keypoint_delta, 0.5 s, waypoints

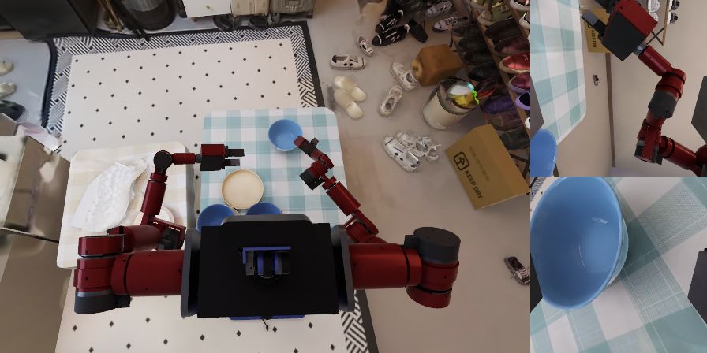R 177 1181 588, -18 77 62, 76 50 -41, 77. L -103 1036 466, 96 26 13, 26 -97 2, 78. Camera 1328, 0 94 35, 100 0 0

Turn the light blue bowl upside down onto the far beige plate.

R491565550523515487474484513 L500500500501496500499504500
